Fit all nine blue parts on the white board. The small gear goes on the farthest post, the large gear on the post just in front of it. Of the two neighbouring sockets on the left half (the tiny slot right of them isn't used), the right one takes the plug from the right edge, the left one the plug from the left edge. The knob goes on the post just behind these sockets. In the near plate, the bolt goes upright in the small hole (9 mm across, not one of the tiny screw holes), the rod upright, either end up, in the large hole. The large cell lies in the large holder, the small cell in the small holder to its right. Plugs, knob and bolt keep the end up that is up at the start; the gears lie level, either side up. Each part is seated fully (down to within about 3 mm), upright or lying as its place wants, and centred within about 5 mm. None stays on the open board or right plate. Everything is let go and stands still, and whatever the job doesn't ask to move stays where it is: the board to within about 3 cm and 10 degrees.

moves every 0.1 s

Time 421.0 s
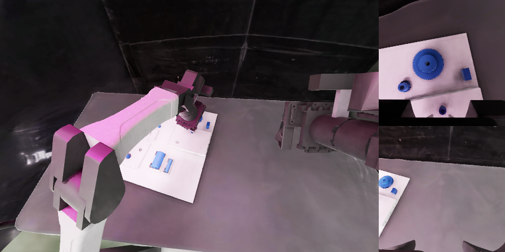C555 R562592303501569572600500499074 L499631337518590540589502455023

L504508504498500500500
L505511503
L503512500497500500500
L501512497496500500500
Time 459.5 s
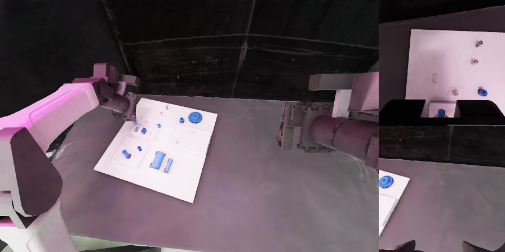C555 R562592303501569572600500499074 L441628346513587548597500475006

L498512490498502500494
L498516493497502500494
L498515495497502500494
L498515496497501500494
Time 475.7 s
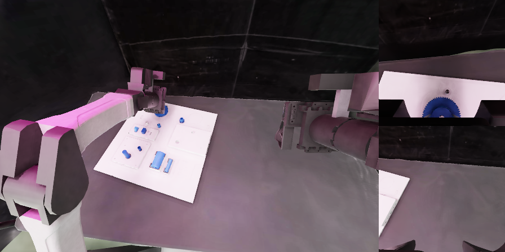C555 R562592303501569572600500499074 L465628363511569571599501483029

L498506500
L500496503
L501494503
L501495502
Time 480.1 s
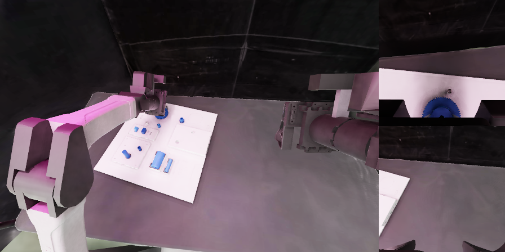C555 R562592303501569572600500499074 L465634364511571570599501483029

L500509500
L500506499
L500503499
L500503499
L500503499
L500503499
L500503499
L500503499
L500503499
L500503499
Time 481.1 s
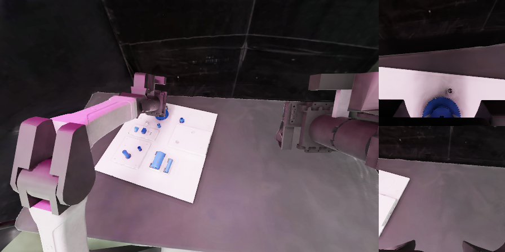C555 R562592303501569572600500499074 L465635364511571569599501484029

L500503499
L500503499
L500503499
L500503499
L499503499
L499503499
L500502499
L500502499499501501514
L500502499499501501512
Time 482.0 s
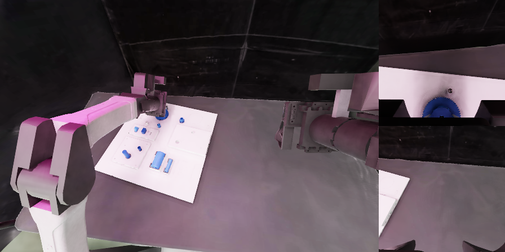C555 R562592303501569572600500499074 L465636364511571569599501484036

L500502499499501500512
L499501498
L499500498
L500500498
L500500498
L500498498
L500495498500500500500
L500486498501500500500
L500477498503500500500
L503474497502501500500
L505469496
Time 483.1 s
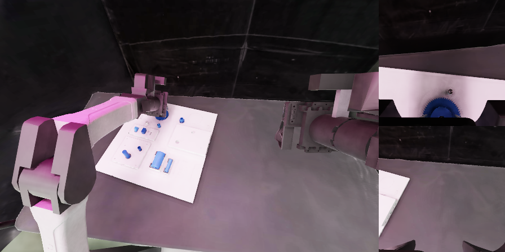C555 R562592303501569572600500499074 L465636364511571569599501484041

L516470491498504501500
L526470487495506501500
L542471483494509502500
L553477479493511502500
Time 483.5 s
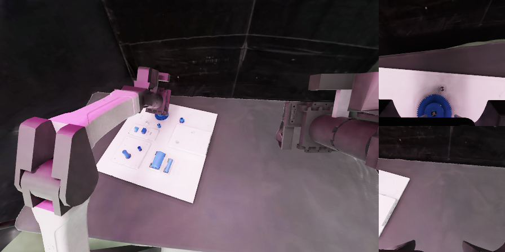C555 R562592303501569572600500499074 L470631362512575565598503480042

L559488475492513501489
L552499473490511502489
L530510479491507502500
L515515484492504502500
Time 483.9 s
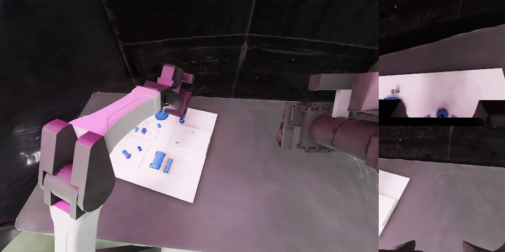C555 R562592303501569572600500499074 L489630355519579558594502466031

L502510492495500502500
L499504497497499501500
hold
L500496501
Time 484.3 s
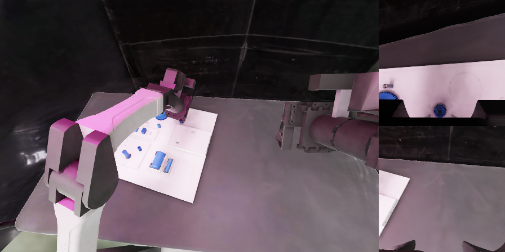C555 R562592303501569572600500499074 L489634353518582554594502466030

L500494502
L501493502
L500494503
L500495502
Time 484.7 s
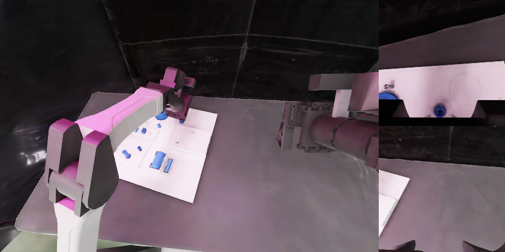C555 R562592303501569572600500499074 L489633353519582555594501466030

L500498501
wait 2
L499502501
L500503502
L500506503500500501500
L500508504
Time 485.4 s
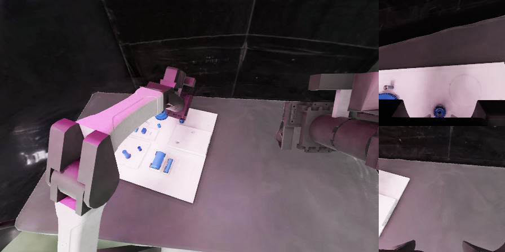C555 R562592303501569572600500499074 L489634354518582554594501466030

L500509504499500501500
L500507503
L500504503
L499502502
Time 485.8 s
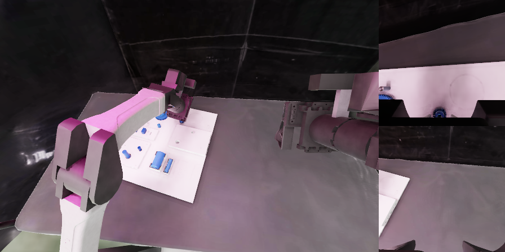C555 R562592303501569572600500499074 L489636354518583553594501466030

L499501502
L499501502
hold
L499501502
L499501502
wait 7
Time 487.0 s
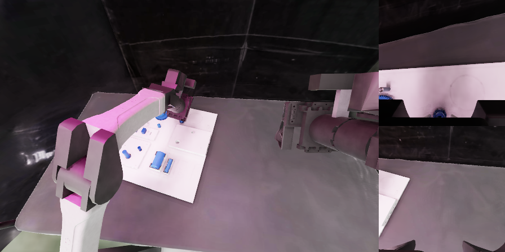C555 R562592303501569572600500499074 L489636354518582554594501466030

hold
hold
L500500499500500501470
L500501499500500501470
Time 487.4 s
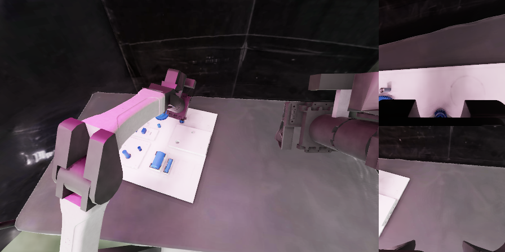C555 R562592303501569572600500499074 L489636355518582554594501466017

L500501499499500501483
L500501499499500500489
L500500499499500500489
L501500499499500500489
L501497499
L501494499500500500490
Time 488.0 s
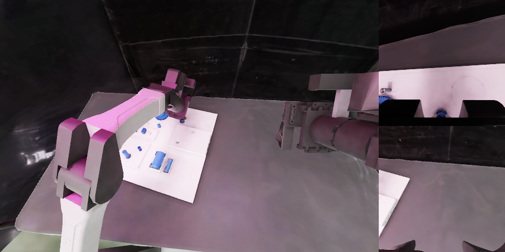C555 R562592303501569572600500499074 L489636355518582554594502467012

L498484500502499499490
L496473501505497498490
L487465509507493498490
L477457518509490497490
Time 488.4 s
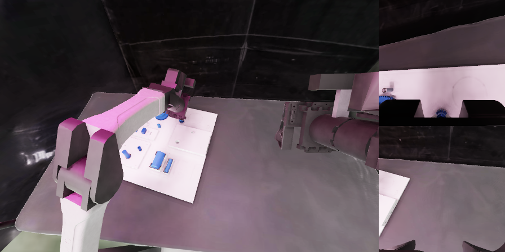C555 R562592303501569572600500499074 L488636356516582555595502468012

L466456529510485496490
L459456538512482495490
L460462539511482496490
L465476534509484496490
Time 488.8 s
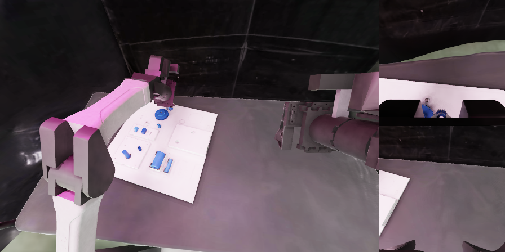C555 R562592303501569572600500499074 L475625367509575565599502485012

L479493522505488497490
L488507512501492498490
L497514505498495499490
L500512504498497499490
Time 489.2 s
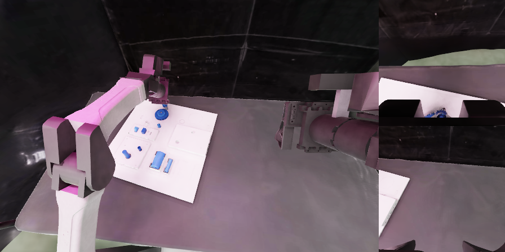C555 R562592303501569572600500499074 L469627371503575566600502493012

L503504503
L502499501
L503495501
L503495501
L503495501
L502495501
L502495501
L503495501
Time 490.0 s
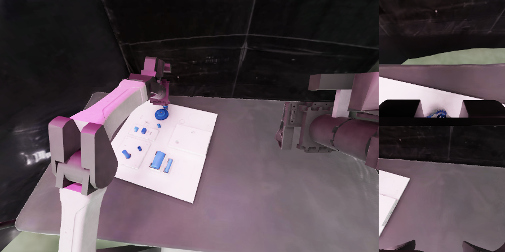C555 R562592303501569572600500499074 L469630372503576565600502494012

L502495501
L501495501
L500497500
L500498499
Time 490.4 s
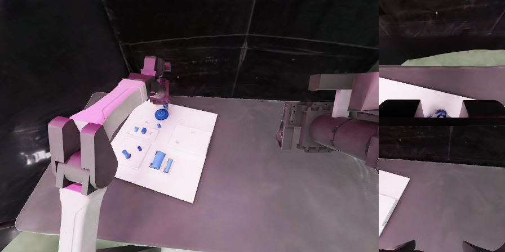C555 R562592303501569572600500499074 L469630372503575566600501495012

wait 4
L501499498
L501499498
L501499498
L501499498
L501500498499501500490
hold
L501500498
L501500499
L501501499
L501502499
L501504499
L501506499
L501506499
L501505500499501500490
L501506500
L501506501
L502506502
L501507502
L502506503
L502507503
L502507503
L502507504
L501507503
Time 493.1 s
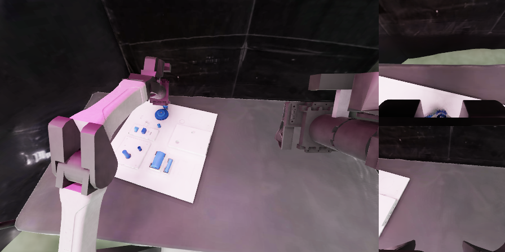C555 R562592303501569572600500499074 L469630372503576565600501495012

L502507503
L501508502
L501507501
L500507499
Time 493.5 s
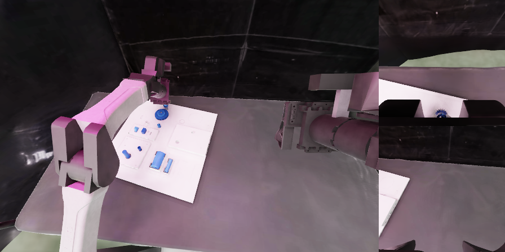C555 R562592303501569572600500499074 L469630373503575566600501495012

L500507498
L499507498
L499506498
L499506498
L500506498
L499506498
L499506498
L500506498
L500506498
L500505498
L499502498
L500499498500500500490
L500495497
L501491497501500499490
L501490495501501499490
L502489494501502498490
L503490494
L503491493500502498490
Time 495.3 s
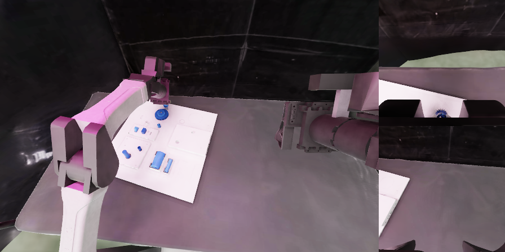C555 R562592303501569572600500499074 L469630373503575566600501494012

L503493493
L503494493
L503494493
L503494493
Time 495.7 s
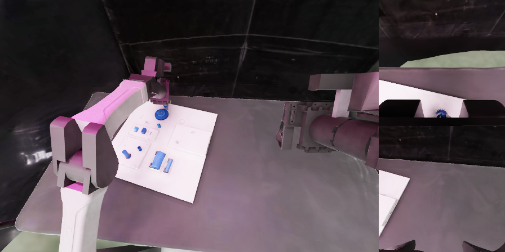C555 R562592303501569572600500499074 L469630373503574567600501494012

L503494493498501498490
L503494493498501498490
L503494493498501498490
L503494493498501498490
L503494493498501498490
L503494493498501498490
L503494493498501498490
L503494493498501498490
L503494493498501498490
L503494493498501498490
L503492493
L503489493499501498490
L503486493
L503484493500501497490
L503486493
L503489493
L503491493499501498490
L503493493
L503494493
L503495493
L503495493
L503495493
L503495493
L503495493
L503495493
L503495493
L503494493
L503494493
L504495492498502498490
L505495490497502497490
L505495490497502497490
L505495490497502497490
L505495490497502497490
L505495490497502497490
L505496490497502497490
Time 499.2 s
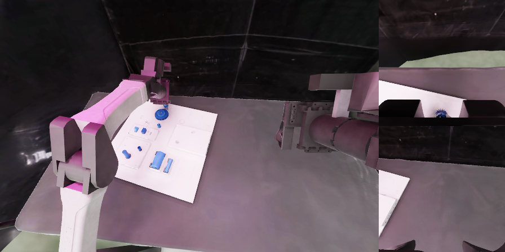C555 R562592303501569572600500499074 L469630373504574567600500494012

L505496490497502498490
L504497490497502498490
L504498490497502498490
L505500490497502498490
L505502490496502498490
L505503490496502498490
L505504490496502498490
L505504491496501498490
L505505491496501498490
L505505492496501498490
L504505493496501498490
L504504493497501499490
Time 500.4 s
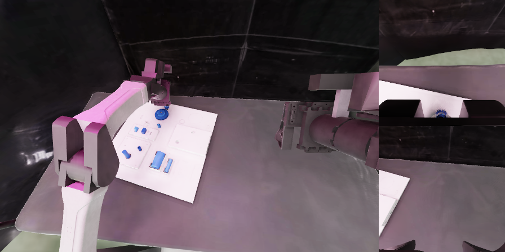C555 R562592303501569572600500499074 L470632373506575565600499492012

L502498495
L502493494
L502492494
L502492494
L502492494
L502493494
L502493494
L502493494
L502493495
L502493495
L501493495
L501498496
L502502496498500500490
L502504497
L502507497497500500490
L501508497497500500490
L502509498497500500490
L502509498497500500490
L502509498497500500490
L502509498497500500490
L502509497497500500490
L502509498497501500490
L502509498497501500490
L502509498497501500490
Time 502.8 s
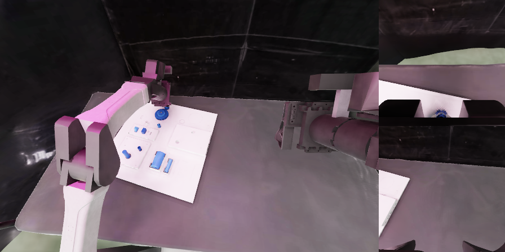C555 R562592303501569572600500499074 L470634373505576565600499493012

L502509498497501500490
L502509498
L502509498
L502509498497501500514
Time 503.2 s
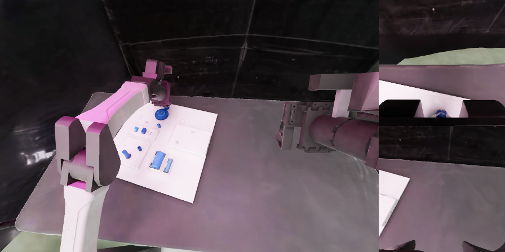C555 R562592303501569572600500499074 L470634373505576565600499493012

L502509498497501500512
L502509498497501500511
L502504506
L501502511504499499500
